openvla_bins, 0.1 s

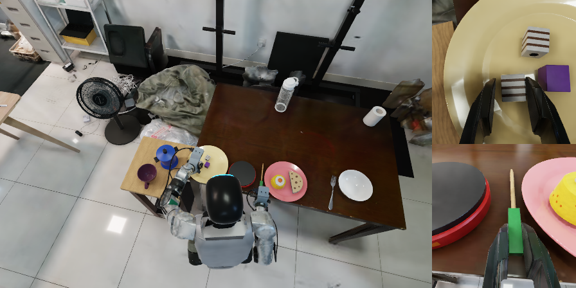R 234 224 1194, 17 -67 73, 98 16 -8, 14. L -91 103 1256, 34 -17 92, 88 41 -25, 32. Camera 1163, 0 -49 -87

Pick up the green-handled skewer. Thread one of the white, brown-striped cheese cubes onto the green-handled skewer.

128 128 128 128 128 127 0 128 128 128 128 128 128 0
